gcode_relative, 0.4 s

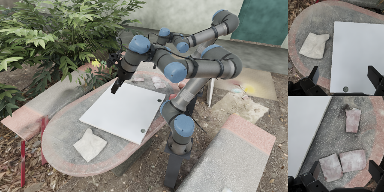R 371 -238 194, 22 7 -97, 38 -93 2, 87. L 377 365 415, 47 -2 -88, 1 -100 3, 88. Camera -5 951 982, 27 -69 -67, -93 -36 0

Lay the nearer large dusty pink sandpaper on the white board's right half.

T1 G91 G1 X-72.8 Y24.1 Z-118.7 A-3.7 B9.5 C12.2 S87.0
